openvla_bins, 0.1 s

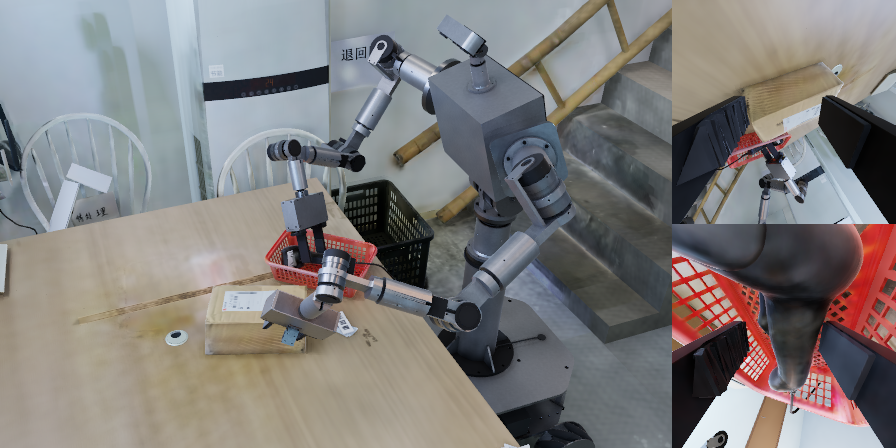R -61 83 2005, 19 98 11, 54 -20 82, 64. L -116 228 1601, -35 33 88, -90 -36 -22, 65. Camera 1259, 0 -83 -56

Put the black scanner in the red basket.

128 128 128 128 128 128 224 128 128 128 128 128 128 232
